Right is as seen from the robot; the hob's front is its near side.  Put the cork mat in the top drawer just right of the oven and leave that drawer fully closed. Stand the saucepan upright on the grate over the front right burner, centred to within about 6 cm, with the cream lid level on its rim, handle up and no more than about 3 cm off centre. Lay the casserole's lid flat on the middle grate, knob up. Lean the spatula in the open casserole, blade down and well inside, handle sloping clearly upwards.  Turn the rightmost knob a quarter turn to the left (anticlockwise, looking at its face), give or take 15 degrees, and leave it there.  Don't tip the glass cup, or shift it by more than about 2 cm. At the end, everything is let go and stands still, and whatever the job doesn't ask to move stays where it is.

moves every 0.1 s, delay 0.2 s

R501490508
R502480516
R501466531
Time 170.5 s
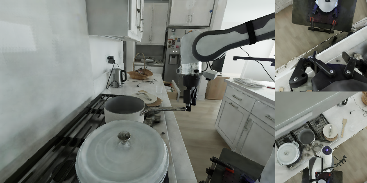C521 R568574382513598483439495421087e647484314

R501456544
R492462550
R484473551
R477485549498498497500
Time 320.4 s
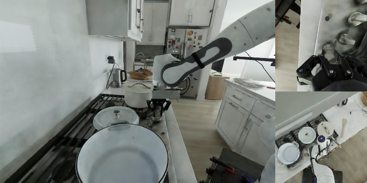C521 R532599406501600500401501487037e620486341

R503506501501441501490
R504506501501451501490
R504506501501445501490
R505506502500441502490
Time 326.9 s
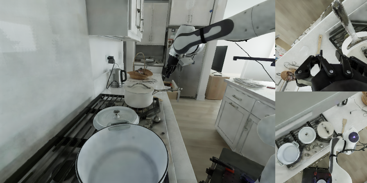C521 R552557467481594528426505433048e627486347

R496539538499510504500
R495535531498508503500
R494541527497506503500e500518538
R493542523497505502500e498518535
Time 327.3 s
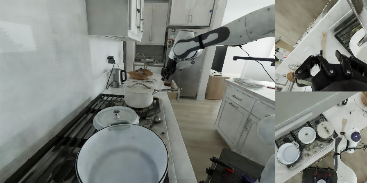C521 R553562476480593530421503439048e630489355

R493543521498504500500
R493541518498504500500
R494535515498503500500
R496531514498503500500
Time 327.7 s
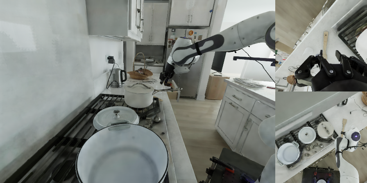C521 R552571481479593530419501441048e630492362

R497528513498503499500
R497526512498503499500
R497525511498503499500
R497525511498503499500
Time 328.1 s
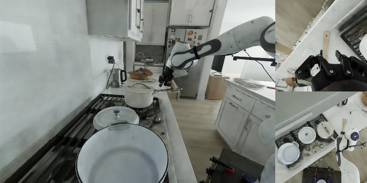C521 R551576483478593530419500441048e630494365

R497525511498503499500
R497525510498503499500
R497524510498503499500
R497521509498503499500
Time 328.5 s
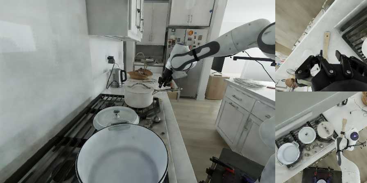C521 R551579484479593530419500441048e630495367

R498519508498503499500
R498517507498503499500
R499516507498503499500
R499516506498503499500
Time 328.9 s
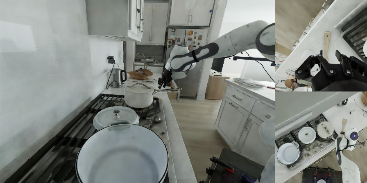C521 R550581485478593530419500441048e630496369

R499516506498503499500
R499517506498503499500
R499517506498503499500
R499517506498503499500
R499517506498503499500
R499517506498503499500
R498515505498503499500
R498510504
R499504503
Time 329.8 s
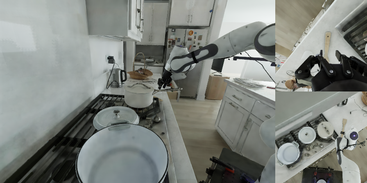C521 R550583486479593530418500442048e630497370

hold
R501499500
R502499499
R502500499
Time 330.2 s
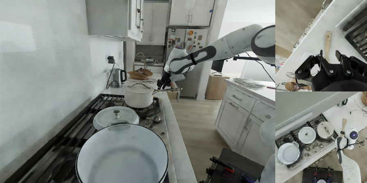C521 R549585487479593529418499443048e629499372

R502500499
R502500499
R502500499
R502500499
R502500499
R502499498
R498511501499499499500
R494523503498497499500
R490535506498497500500
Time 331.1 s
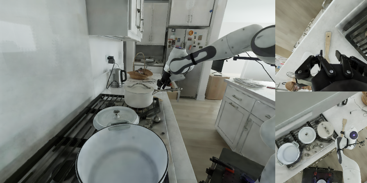C521 R549585487480593530417500444048e629499373

R488542509498497500500
R488540512
R488535513
R489527513
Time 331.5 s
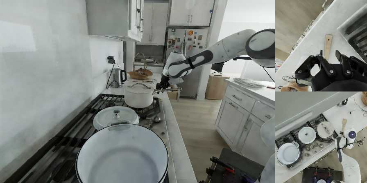C521 R548595488481594527419500441048e628502377

R490522512
R492516510
R493512508
R495509507
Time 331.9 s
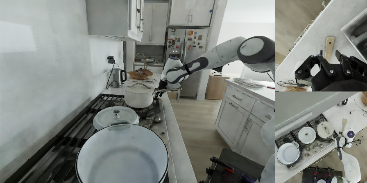C521 R546604490481595526419500441048e627508382

R495508506
R496505505
R497503504
R497500503501500502460
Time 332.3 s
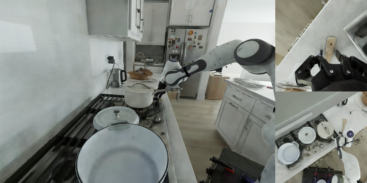C521 R545608491481595526419500441048e626510384

R498500503501500502460
R498501502501500502460
R498502501501500502465
R498502500500500501474
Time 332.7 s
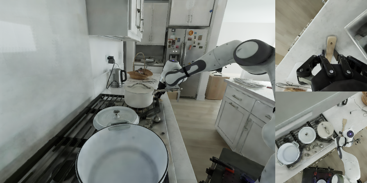C521 R545608492481594526419500441035e626511385

R499503500500500501477
R499503500500500501477
R499503500500500501477
R499503500
R499503500
R499503500
R499503500
R499491500
R499480500
R499463500
R499447499
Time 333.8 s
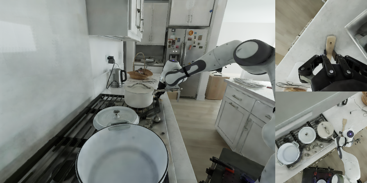C521 R544607492480594527419500441023e626510385

R502431495
R507421490
R514414487e504467466
R520413484498498498490e505467463
